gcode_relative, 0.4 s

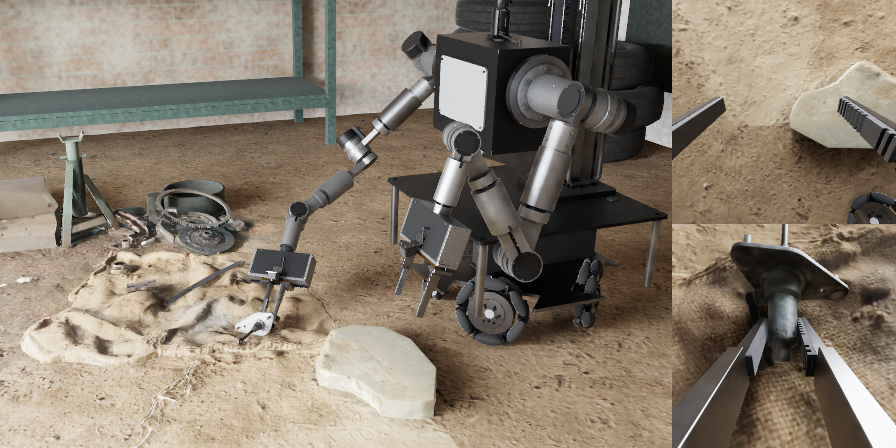R 535 -121 -17, 45 61 -65, 78 -62 -3, 24. L 397 405 243, 32 -1 -95, 0 -100 1, 92. Camera 976 1621 881, -32 -88 -34, -94 34 0

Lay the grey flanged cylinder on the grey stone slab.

T1 G91 G1 X-5.2 Y1.8 Z0.5 A-0.5 B-0.3 C2.3 S0.4
